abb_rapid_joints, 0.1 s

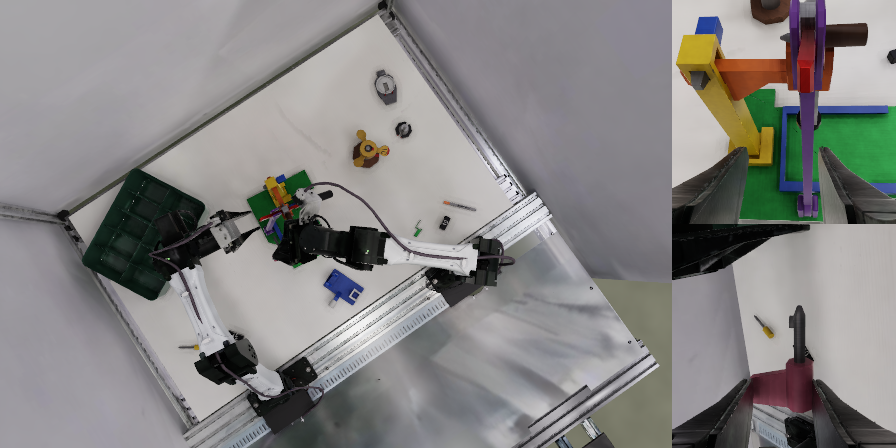R joints 48 96 90 -33 0 70, 294 76 275, 53 59 -60, -12 -66 -74, 34. L joints -7 121 115 -76 74 83, 400 99 243, -8 -96 -27, -99 10 -4, 38. Camera 205 -15 1425, 6 -4 -100, -56 -83 0
T_ROB_R: MoveAbsJ [48.4,95.5,90.4,-32.6,0.0,70.0], vmax, fine, tool0;
T_ROB_R: g_MoveTo 34.4;
T_ROB_L: MoveAbsJ [-7.5,121.0,115.3,-76.1,73.7,83.0], vmax, fine, tool0;
T_ROB_L: g_MoveTo 38.0;

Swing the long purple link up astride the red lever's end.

T_ROB_R: MoveAbsJ [47.3,96.6,93.3,-31.4,-0.8,69.2], vmax, fine, tool0;
T_ROB_R: g_MoveTo 0.0;
T_ROB_L: MoveAbsJ [-7.8,120.7,114.4,-77.9,75.9,83.2], vmax, fine, tool0;
T_ROB_L: g_MoveTo 37.7;
